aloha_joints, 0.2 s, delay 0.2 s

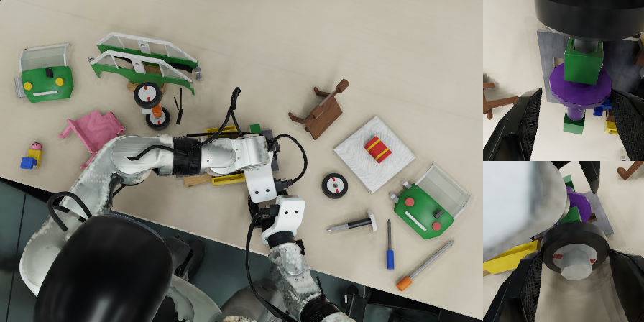R joints -25 -62 71 -13 71 -29 -11, 282 -86 32, 79 54 -27, 44 -83 -35, 51. L joints -95 10 -91 32 11 12 -66, 341 -52 44, 33 -2 -94, -49 85 -19, 52. Camera 55 -128 928, 28 11 -95, 36 -93 0
[-1.660, 0.177, -1.580, 0.565, 0.195, 0.210, -1.144, 0.64, -0.438, -1.088, 1.233, -0.236, 1.232, -0.512, -0.188, 0.63]

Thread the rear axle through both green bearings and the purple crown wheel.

[-1.731, 0.215, -1.538, 0.688, 0.152, 0.034, -1.184, 0.63, -0.438, -1.088, 1.233, -0.236, 1.232, -0.512, -0.188, 0.13]
